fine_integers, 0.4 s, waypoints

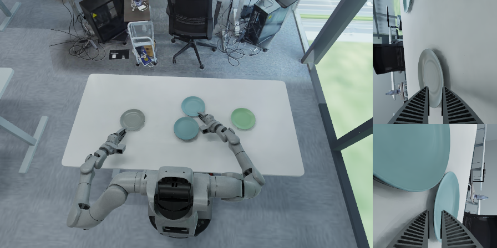R 631 -116 22, 71 49 -50, 41 29 87, 23. L 449 410 58, 84 -23 -50, -48 13 -87, 25. Camera -178 -42 1416, 46 1 -89, 5 -100 1
63078,-11570,2241,11020,21075,12178,2331,44886,41029,5786,-13928,18214,-10529,2510

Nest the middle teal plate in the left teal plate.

63796,-11152,2225,11028,21047,12245,0,44885,41024,5786,-13927,18223,-10555,2477
